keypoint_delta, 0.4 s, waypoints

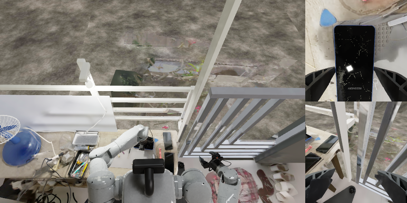R 401 1319 365, -33 60 73, 91 1 41, 79. L -42 1435 485, 5 100 0, -12 1 -99, 71. Camera 1465, 2 85 52, 100 -2 0

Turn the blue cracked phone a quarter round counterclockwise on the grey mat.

L500512499502500514498500482
